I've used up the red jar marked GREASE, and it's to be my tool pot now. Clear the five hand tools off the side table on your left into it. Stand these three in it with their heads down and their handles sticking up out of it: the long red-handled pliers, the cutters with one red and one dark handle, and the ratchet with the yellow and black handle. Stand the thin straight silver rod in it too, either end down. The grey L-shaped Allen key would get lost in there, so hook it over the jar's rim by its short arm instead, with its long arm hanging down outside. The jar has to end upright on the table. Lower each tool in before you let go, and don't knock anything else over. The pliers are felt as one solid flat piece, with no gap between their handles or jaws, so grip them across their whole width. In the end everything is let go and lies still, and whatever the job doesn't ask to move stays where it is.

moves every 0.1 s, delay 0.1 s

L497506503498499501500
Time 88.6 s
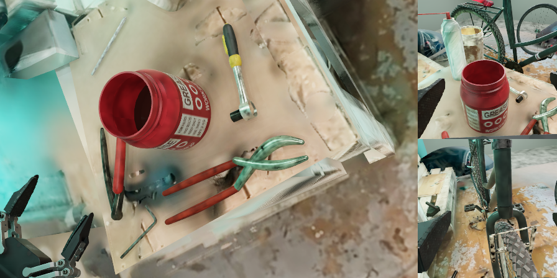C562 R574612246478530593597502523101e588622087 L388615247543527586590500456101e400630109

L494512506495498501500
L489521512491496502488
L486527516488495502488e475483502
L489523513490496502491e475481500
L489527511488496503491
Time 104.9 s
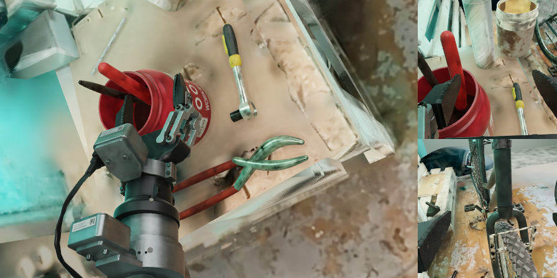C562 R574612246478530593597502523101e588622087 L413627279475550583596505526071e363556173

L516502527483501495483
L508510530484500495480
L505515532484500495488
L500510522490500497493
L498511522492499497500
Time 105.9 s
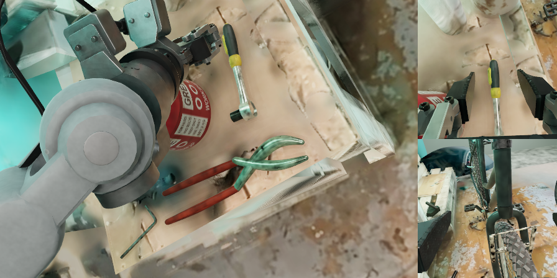C562 R574612246478530593597502523101e588622087 L420645298488588547598502521044e377551194

L495521515491499497500
L496517512493499498500
L496514508494499498500
L498511507496499498500
L498509505497499499500
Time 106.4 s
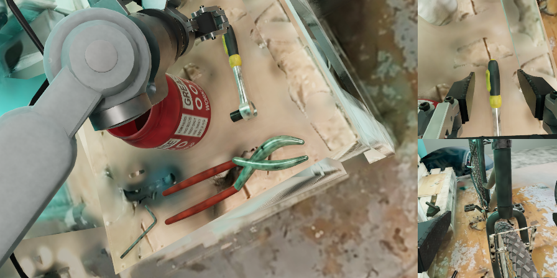C562 R574612246478530593597502523101e588622087 L418655303492594533598500522044e384554203

L500508504497500499500
L501506504497500499500
L499506504497500499500
L500506503498500498500
L500506503498499498500e507498505
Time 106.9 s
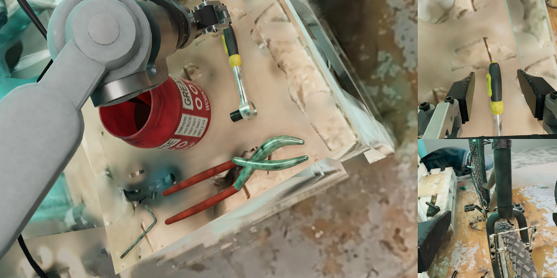C562 R574612246478530593597502523101e588622087 L418659305494596528598500522044e388556206

L500503502e505497504
L499499502
hold
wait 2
L500505500
L500510499
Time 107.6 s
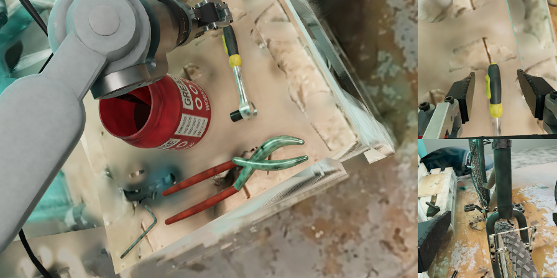C562 R574612246478530593597502523101e588622087 L418660305495596527597499522044e389556207

L499516499
L500517499
L500515499
L500509499
L500507500
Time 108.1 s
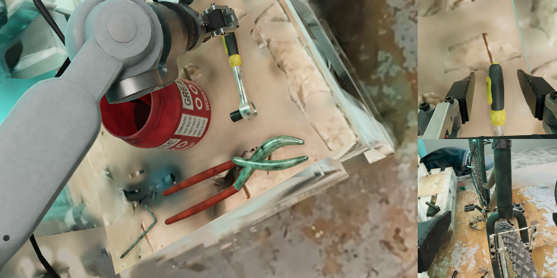C562 R574612246478530593597502523101e588622087 L418666305495596526597499523044e390558207

L501507501
L501509500
L501509499
L500508499500501501500
L500507500
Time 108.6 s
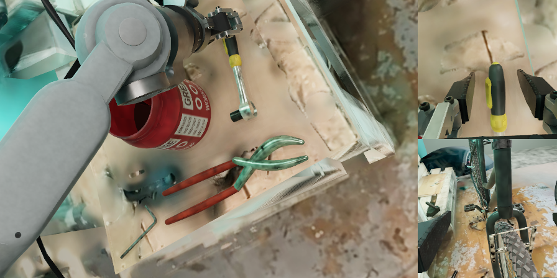C562 R574612246478530593597502523101e588622087 L418670305495596527597499522044e390560208

L501504500500500500460
L500502500500500500460e502496501
L500501500500500500467e502495501
L500499501501500500485
L500499501501500500485
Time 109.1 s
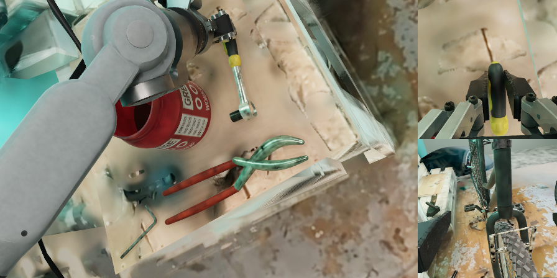C562 R574612246478530593597502523101e588622087 L418671305494596527598500522016e391559209

L501500500500500500485
hold
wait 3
L502492499502501501490
L503485497504502503490
L504467493508505506490
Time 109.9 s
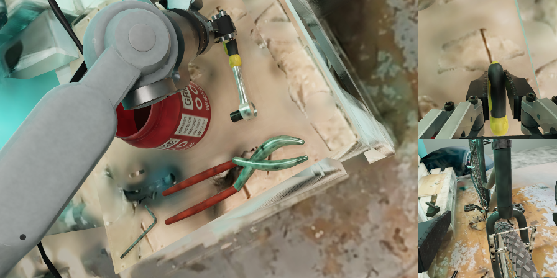C562 R574612246478530593597502523101e588622087 L418670305493596528598501521016e390558207

L506455489511508508490
L508447486512510508490
L507446482512512507490
L502446479513512506490
L497446477513512506490e470477459
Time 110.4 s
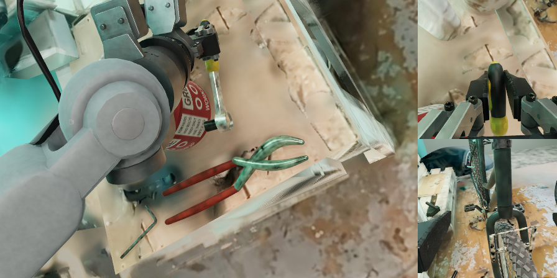C562 R574612246478530593597502523101e588622087 L419646300486586548599512508016e379548196

L494449475512514505490e468482452
L491449474512515504490
L485452472512514502490
L485454471512514501490
L481455472513512499490
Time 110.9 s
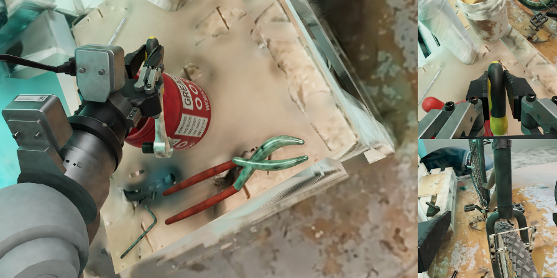C562 R574612246478530593597502523101e588622087 L413621288493572569597522487016e364546168

L480456473514511497490
L476460475515510495490
L474462477516509494490
L471466481517507492490
L470468483517505491490
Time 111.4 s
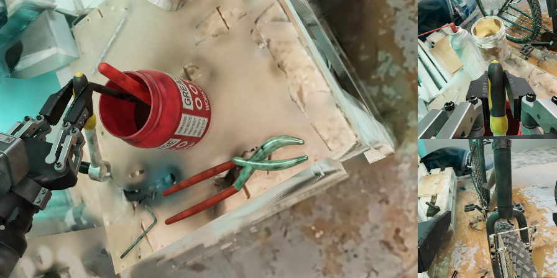C562 R574612246478530593597502523101e588622087 L402600275514549586594522472016e358570127

L470475486516503490490
L471479489516501490490
L478486493516499491490
L486491497516497491490
L498499500515495491490
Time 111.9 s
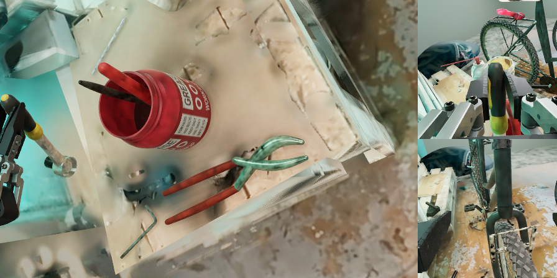C562 R574612246478530593597502523101e588622087 L391589270522518596596515476016e365585108

L503501503515493492490
L513504506514493493490
L517506507513493494490
L517506505508496496490
L514506504505498497490e499508513
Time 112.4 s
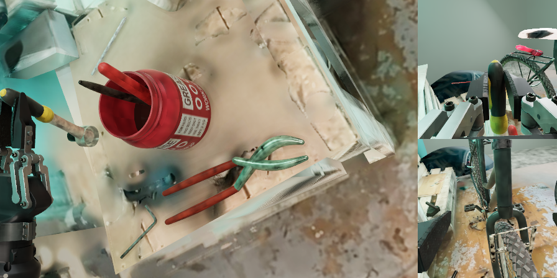C562 R574612246478530593597502523101e588622087 L394590273509494599599509491016e366589110

L510502505505497498490e499508513
L509502505505497498490
L509502504504498499490
L508502504504498499490
L508501504504497499490
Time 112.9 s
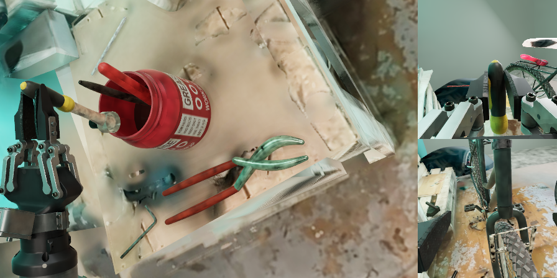C562 R574612246478530593597502523101e588622087 L397591275504486599600507497016e365592115

L508501504504497498490
L506500502
L502500501
hold
L499498500
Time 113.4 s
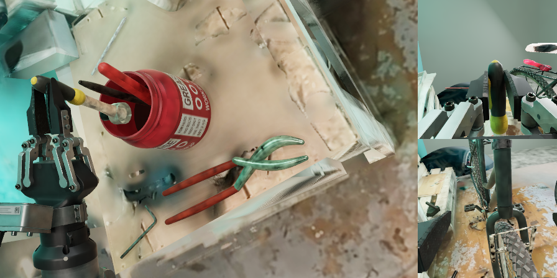C562 R574612246478530593597502523101e588622087 L400592276501483598600505500016e365595119

L500498499
L500498499
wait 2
L500504500
L501509501
L502523503
L503532504
L503540505
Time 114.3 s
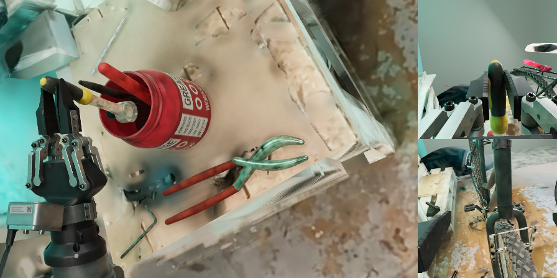C562 R574612246478530593597502523101e588622087 L400597276501481598600506500016e366598120

L504540505
L502526504
L502523503e511517500
L503521503e512519499
L502526503
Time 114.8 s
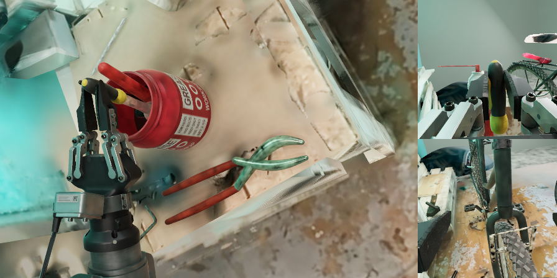C562 R574612246478530593597502523101e588622087 L402611278501482598600506500016e371607121

L501515502
L502512502
L502512502
L502514502
L502511502
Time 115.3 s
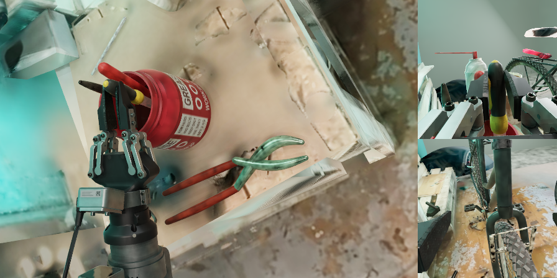C562 R574612246478530593597502523101e588622087 L402618279501482598600505500016e375612122

L502509501e508510498
L502508501e509510497
L500509501
L499508502
L500505501
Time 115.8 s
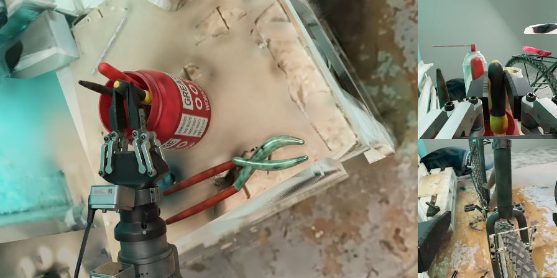C562 R574612246478530593597502523101e588622087 L403623279501482598600505500016e378616121

L501503500
hold
hold
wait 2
L501501500500500500521
L501500500500500500521
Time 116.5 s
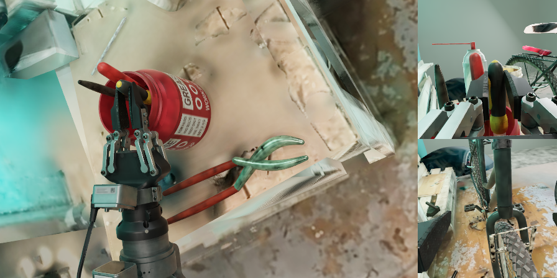C562 R574612246478530593597502523101e588622087 L403623279501482598600505500017e378616121

L500500501500500500518
L500501500499500500506
hold
hold
hold
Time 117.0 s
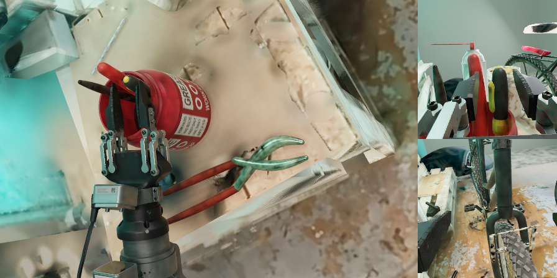C562 R574612246478530593597502523101e588622087 L403623279501482598600505500036e378616121

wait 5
L498497493
L496494486500499498500
L488494483498495492500
L481495482496493487500
L478497487495492484500
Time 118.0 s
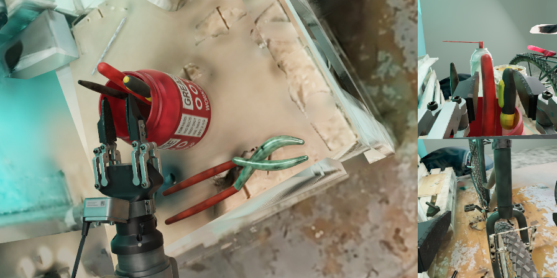C562 R574612246478530593597502523101e588622087 L399622274495485599600498505036e377614117

L477500492495491484500e512508485
L477501496496491484500e515514489
L475502498496490483500
L475502500496490483500
L477502502496491483500
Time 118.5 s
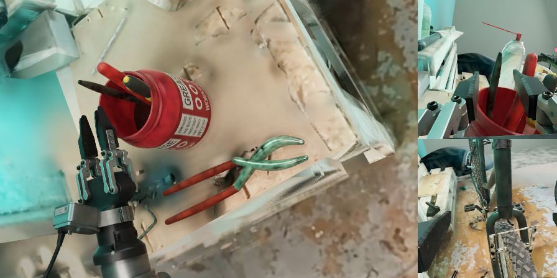C562 R574612246478530593597502523101e588622087 L387625271476499597593470523036e381616112

L478503503496491484500
L477503504496491484500
L479504506496491483500
L479504507496490484500e515519515
L481505508496490484496e516521519
